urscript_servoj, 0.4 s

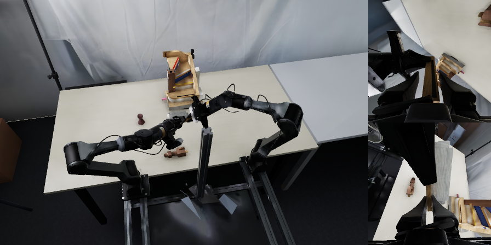R joints 49 73 -54 25 39 -73, 174 1 238, 24 62 -74, 88 17 43, 10. L joints -77 48 -29 69 27 48, 153 52 260, 61 -70 -37, 26 62 -74, 44. Camera -560 166 1146, 62 -12 -78, -18 -98 0
servoj([0.8635, 1.2672, -0.9485, 0.4415, 0.6722, -1.2780]) # right
rq_move(229) # right
servoj([-1.3489, 0.8355, -0.5076, 1.1994, 0.4699, 0.8316]) # left
rq_move(142) # left

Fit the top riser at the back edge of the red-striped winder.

servoj([0.8644, 1.2674, -0.9487, 0.4378, 0.6724, -1.2743]) # right
rq_move(255) # right
servoj([-1.3558, 0.8378, -0.4972, 1.2012, 0.4804, 0.8322]) # left
rq_move(220) # left
